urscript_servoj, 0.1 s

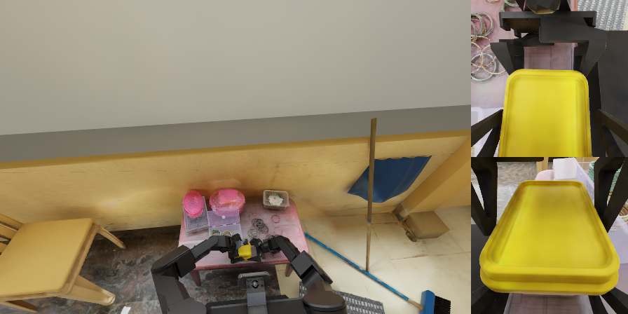R joints -26 18 38 -56 12 63 -22, 382 -28 26, -1 91 -41, 100 2 0, 79. L joints 44 -27 -77 80 39 -34 -35, 378 11 70, 2 -59 -81, -100 -2 -1, 100. Camera -49 53 1280, 70 -4 -71, -7 -100 -2
servoj([-0.4563, 0.3076, 0.6660, -0.9855, 0.2043, 1.1040, -0.3833]) # right
rq_move(54) # right
servoj([0.7677, -0.4691, -1.3408, 1.3920, 0.6862, -0.5958, -0.6026]) # left
rq_move(1) # left

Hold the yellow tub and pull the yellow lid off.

rq_move(158) # right
servoj([0.7739, -0.4638, -1.3405, 1.3721, 0.7034, -0.6110, -0.6061]) # left
rq_move(0) # left
